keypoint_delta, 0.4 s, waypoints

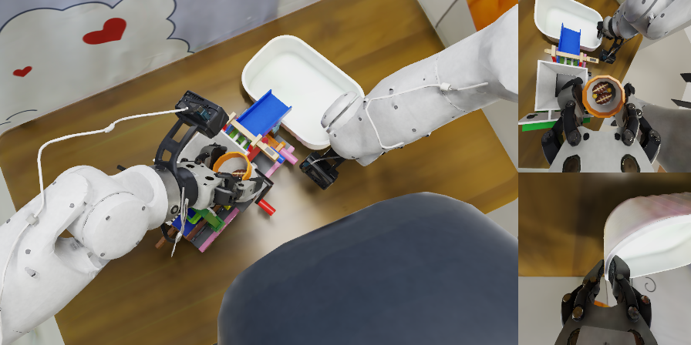R 179 952 307, 10 95 31, -74 -13 66, 7. L -30 727 159, 63 70 34, 74 -42 -52, 65. Camera 1030, 0 98 21, 100 0 0

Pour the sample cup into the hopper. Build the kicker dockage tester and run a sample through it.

R505518493475499516485498506 L492500509485499515548481460
